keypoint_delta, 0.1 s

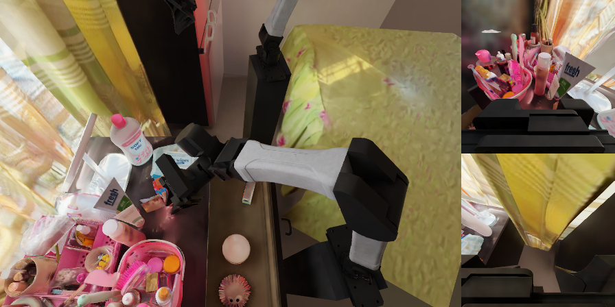R -167 486 729, -71 69 -16, -22 0 98, 74. L -146 606 173, -73 45 -51, -59 -5 80, 23. Camera 714, 0 88 47, 100 0 0

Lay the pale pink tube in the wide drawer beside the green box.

R500500500500501500500501500 L476507525506495486502490494
